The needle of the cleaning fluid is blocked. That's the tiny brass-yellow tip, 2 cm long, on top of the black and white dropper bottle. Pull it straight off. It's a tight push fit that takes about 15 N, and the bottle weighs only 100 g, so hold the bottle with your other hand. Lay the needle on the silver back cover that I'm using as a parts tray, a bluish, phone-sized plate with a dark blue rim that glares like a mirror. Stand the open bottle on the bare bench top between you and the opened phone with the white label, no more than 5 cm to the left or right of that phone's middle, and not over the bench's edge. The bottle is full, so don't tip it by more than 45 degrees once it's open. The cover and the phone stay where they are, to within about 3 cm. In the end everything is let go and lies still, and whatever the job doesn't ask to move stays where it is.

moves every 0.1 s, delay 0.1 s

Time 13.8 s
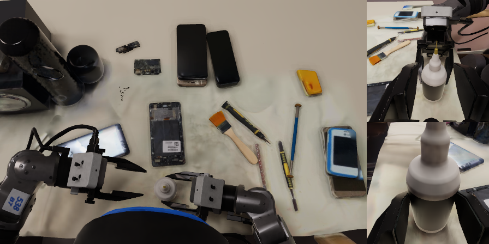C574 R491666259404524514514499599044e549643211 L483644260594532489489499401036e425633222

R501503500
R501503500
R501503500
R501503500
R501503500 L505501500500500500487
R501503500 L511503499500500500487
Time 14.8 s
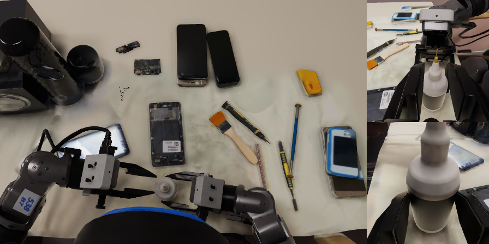C574 R491666259404524514514499599044e549643211 L488645260594531489489498401023e426635224

R501503500 L513504497500500500495
R501503500 L510504498500500500495
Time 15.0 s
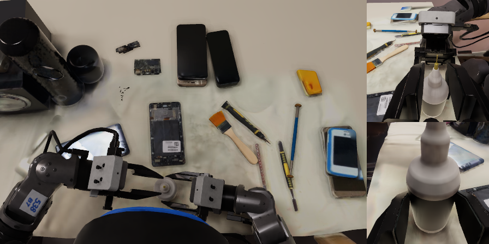C574 R491666259404524514514499599044e549643211 L491646259594531489489498401022e427636225

R501503500 L505503499
R501503500 L503502499
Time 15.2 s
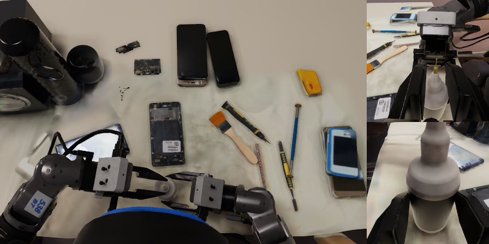C574 R491666259404524514514499599044e549643211 L493646259594531489489498401019e428636225

R501503500 L501501499500500500482
R501503500 L501500499500500500482
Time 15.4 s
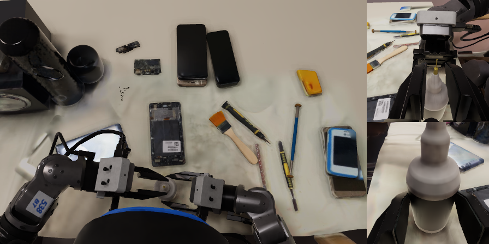C574 R491666259404524514514499599044e549643211 L493647259594531489489498401012e428637225

R501503500 L500500499500500500495
R501503500
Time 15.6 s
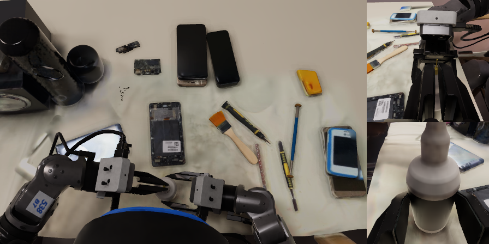C574 R491666259404524514514499599044e549643211 L493647259594531489489498401004e428637225

R501503500
R501503500
R501503500
R501503500
R501504500 L500496500
R501506500 L500492500
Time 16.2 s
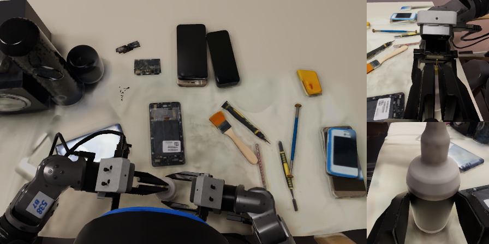C574 R491666259404524514514499599044e549643211 L493647259594532489489499401004e428637225

R501507500 L500489501
R502508500498501498490 L500485501
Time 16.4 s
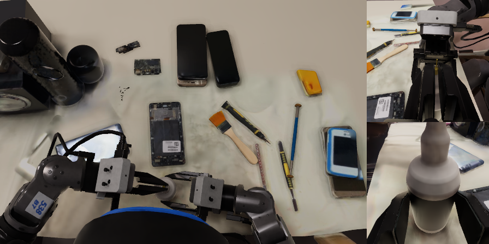C574 R490666260404523514514498599044e549643211 L493646259594533490490498401004e427636225

R504508499497501497490 L501483500
R505508499497501497490 L502481500502502497498
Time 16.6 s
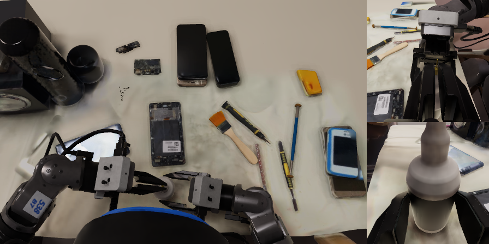C574 R489666260403521514513498599044e548644211 L492646259593535490491496401004e427636226

R506509499497501496490 L503480500503502496498
R506511498497501496490 L504482500503502495498
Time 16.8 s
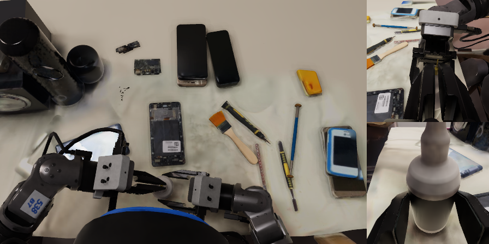C574 R489665260403520514513497599044e548644212 L492645259593536490491495401004e426635226

R507511498496501495490 L504481500504502495498
R508512497495501495490 L504480500504503494498
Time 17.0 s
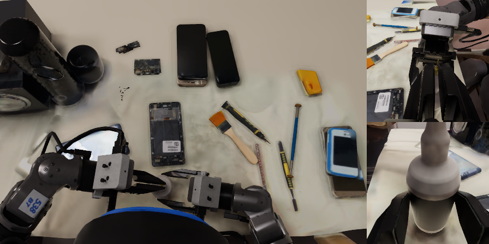C574 R489664260403519514513495599044e548644212 L492644259593537490492494401004e426635227

R508512497495501495490 L504479499504503494498
R508513497495501494490 L504480499505503494498
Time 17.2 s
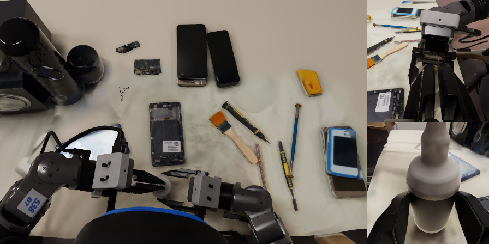C574 R489663261403519514513495599044e548644212 L492643259592537490492493401004e426634227

R508514496494501494490 L504480499505503494498
R509514496494501494490 L505480499505503494498e496494506
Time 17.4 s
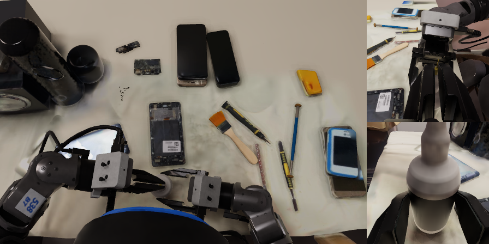C574 R488663261403518514513495599044e548644212 L492642259592537490493493401004e426634228

R509515496494501494490 L505480499505503494498e496493506
R508512496496501495490 L504483499504503495498
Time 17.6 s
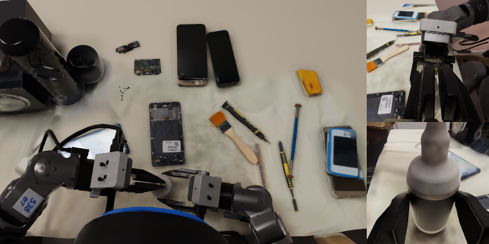C574 R490665260403521514514498599044e548644212 L492639259593534489490496401004e425633228

R503502499 L500493503
R503501499 L500494502
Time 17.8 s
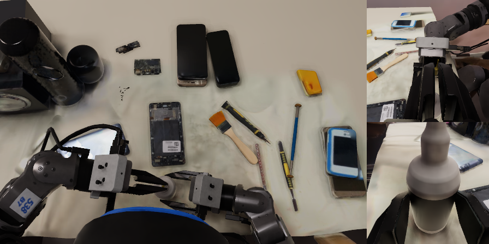C574 R490666260404523515515500599044e549643211 L493637259594532488488498401004e425632229

R503501498 L499495502
R503501498 L499495502
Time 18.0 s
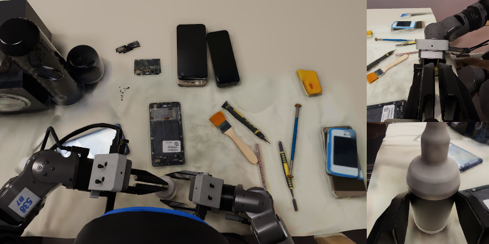C574 R490666260404524515515500599044e549643211 L493637259594532488488498401004e424632230

R503501499 L499494502
R503501499 L500494502
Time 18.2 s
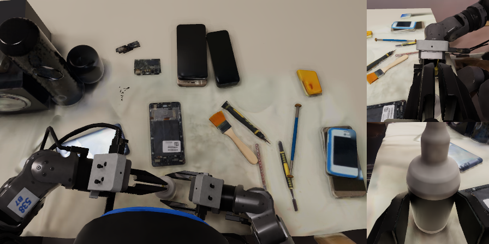C574 R490666260404524515516500599044e549643211 L493636259594532488488498401004e424632230

R503500499 L500494502
R502500499 L499496503e495492502
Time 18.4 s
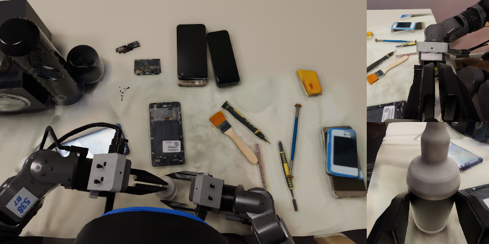C574 R491666260404524515515500599044e549643211 L493635258594532488488498401004e424631230

L499496503e495491502
L500495502
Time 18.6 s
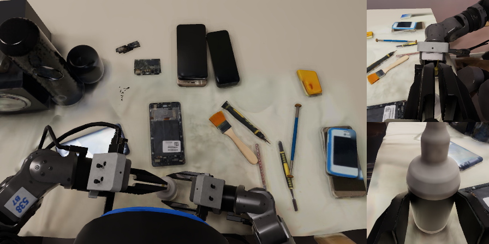C574 R491666260404525515515500599044e549643211 L493635259594533488488499401004e424630231

L500496502
L499498503
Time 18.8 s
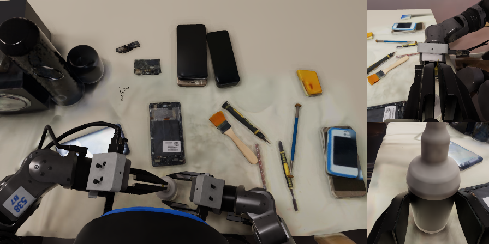C574 R491666260404525515515500599044e549643211 L493634259594533488488498401004e423629231

L499498503
L499498503
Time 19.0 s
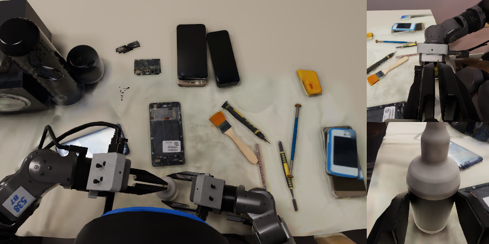C574 R491666260404525515515500599044e549643211 L493634258594532488488498401004e423629231

L499498503
L499499503
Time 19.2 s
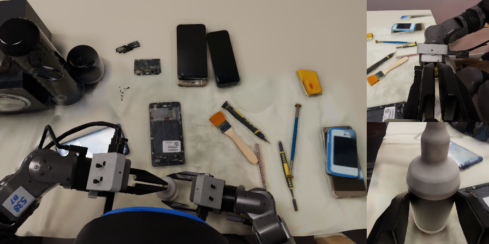C574 R491666260404525515515500599044e549643211 L493634258594532488488498401004e423629231

L499500502
hold
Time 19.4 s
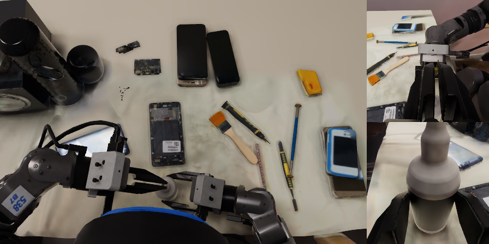C574 R491666260404525515515500599044e549643211 L493634259594532488488498401004e423629231

hold
hold
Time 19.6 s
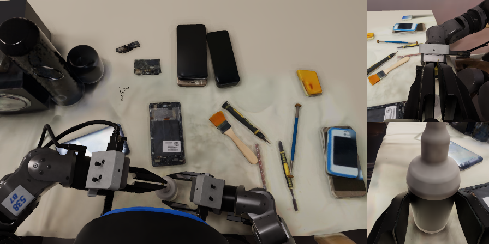C574 R491666260404525515515500599044e549643211 L493634259594532489489498401004e423629231

hold
L499502502501500501498e500500500
L495510507502500505498e499498503
L488521514504500512498e498496506
L480532520504500519498e498493509
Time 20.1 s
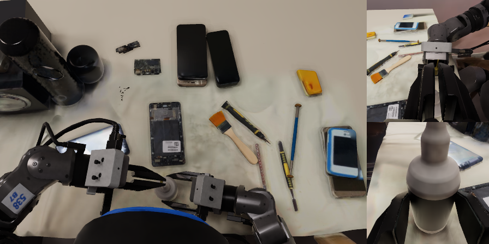C574 R491666260404525515515500599044e549643211 L492635261593535489489499401004e423629232

L472540525505499525498e497491511
L462546528505499531498e497489512
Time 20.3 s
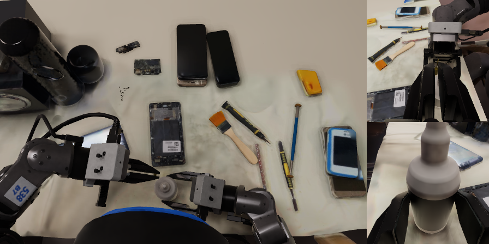C574 R491666260404525515515500599044e549643211 L488641264588546490489501401004e422627233

L452548528504499535498e497488512
L443546527503499537498e497487511
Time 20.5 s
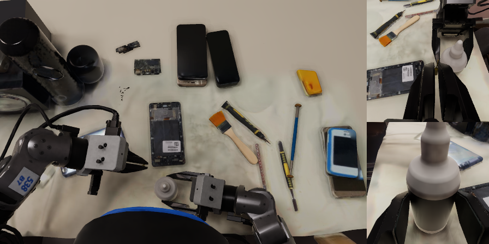C574 R491666260404525515515500599044e549643211 L482648269578562493489502401004e422625236

L437540524502498537498e497487509
L436532520500498536498e498488508
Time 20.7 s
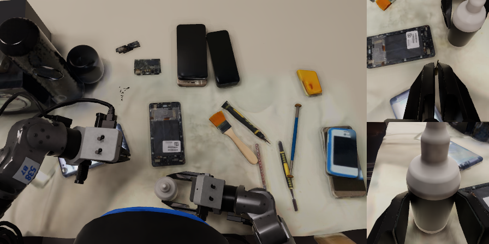C574 R491666260404525515515500599044e549643211 L472655274563578494489502401004e421623238

L440523516500497532498e498490507
L450516511499497526498e499491505
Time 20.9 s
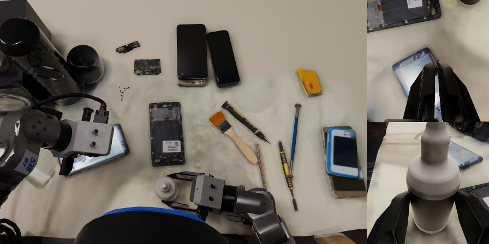C574 R491666260404525515515500599044e549643211 L461660278545589495489500401004e421621239

L466509507500498517498e499494503
L482504504500499509498e500497502
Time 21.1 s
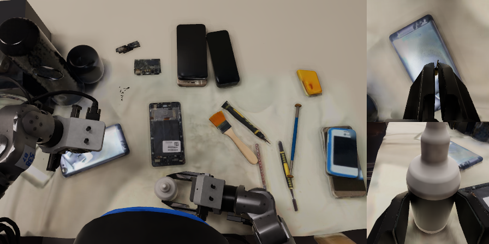C574 R491666260404525515515500599044e549643211 L454663279533594495491498400004e421619240

L492501503501500504498
L496499503
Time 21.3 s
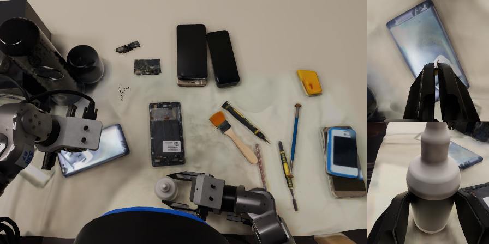C574 R491666260404525515515500599044e549643211 L451664279529596494491497400004e421619240

L497498503
L497498503
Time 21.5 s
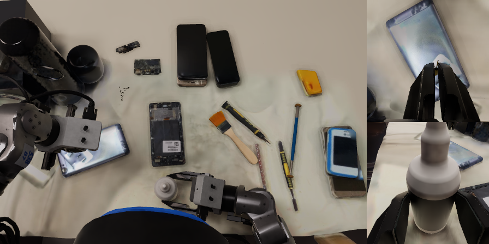C574 R491666260404525515515500599044e549643211 L451664279528596494491497400004e421619240

L498498503
L499498503
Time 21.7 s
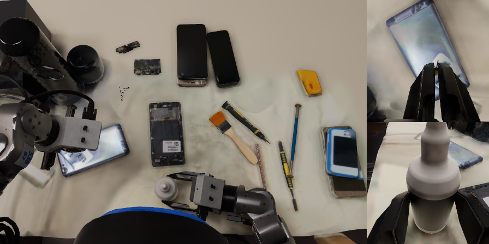C574 R491666260404525515515500599044e549643211 L451664280528596495491497400004e421619240

L499499502
hold
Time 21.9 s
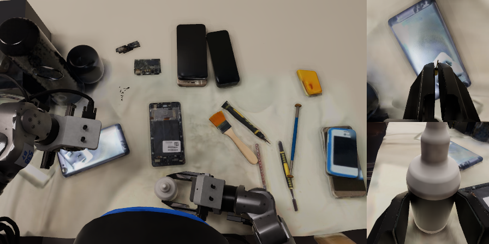C574 R491666260404525515515500599044e549643211 L451663280527596496491498400004e421619240

hold
hold
R500500500500500500536 L500506500500499503498
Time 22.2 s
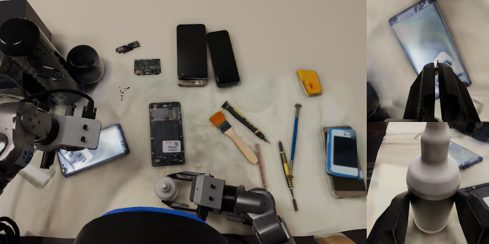C574 R491666260404525515515500599044e549643211 L450663280527596496491498400004e421619240

R500500500500500500536 L501512501500499505498
R500500500500500500529 L502517500500499507498
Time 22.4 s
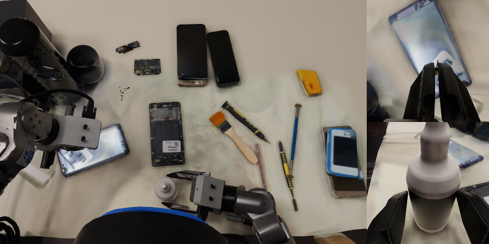C574 R491667259404526514515501599059e549643210 L450664280525597496492498400004e421619241

R499498501501500501509 L502518500500499507498
R499498501 L501518499500499507498e503502507
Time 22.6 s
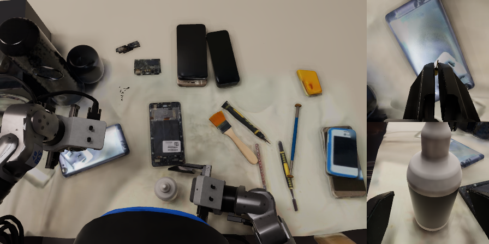C574 R491667259405526514515501599077e549643210 L450667280521598496493498400004e422620242

L502518500500500507498e504502508
L502516498499500506498
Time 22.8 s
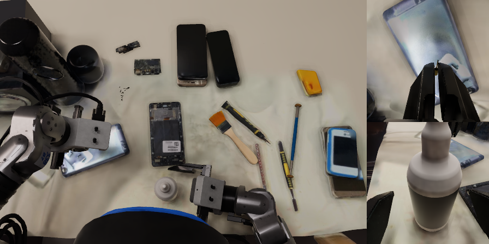C574 R491667259404526514515500599078e549643210 L451670281517598497494498400004e422621243

L501514497499499507498
L499512498500498510498
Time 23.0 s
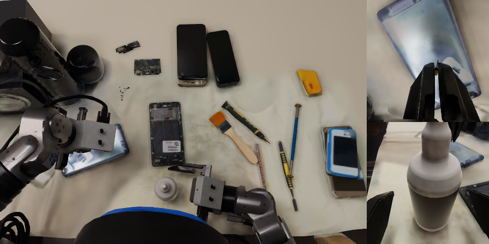C574 R491667259404526514515500599078e549643210 L451672281513599497494498400004e423622244

R503498500 L500508499500499507498
R507497500 L501504498500500503498
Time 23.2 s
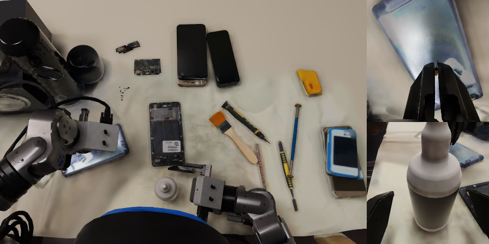C574 R491667259404526514515500599078e549643210 L451674281508600498495498400004e424622245

R511496499 L501502498499501501518
R513495498 L502501499500501500518
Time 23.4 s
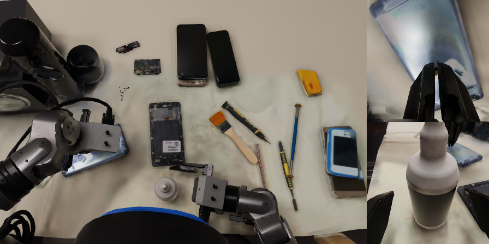C574 R492666259404525514515500599078e550643210 L451674281507600498496498400006e424623245

R514494498 L501500499500501500522e499495502
R515494498 L502499499500501500512e499494502
